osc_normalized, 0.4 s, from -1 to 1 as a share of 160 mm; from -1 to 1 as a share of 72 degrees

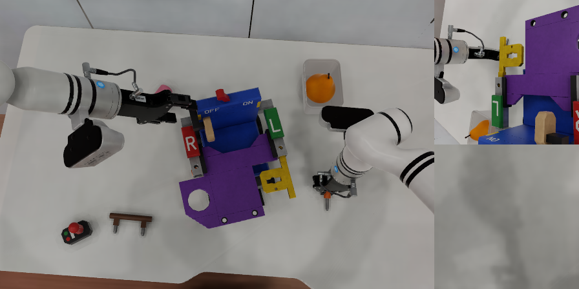R 342 -222 11, -8 1 -100, -4 -100 0, 13. L 433 92 236, 17 -69 -71, -16 69 -71, 53. Camera 160 18 920, 30 1 -95, 2 -100 0

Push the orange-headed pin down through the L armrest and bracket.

[0.007, 0.003, 0.005, -0.003, -0.002, -0.001, 1.00, 0.000, 0.000, 0.000, 0.000, 0.000, 0.000, -0.73]
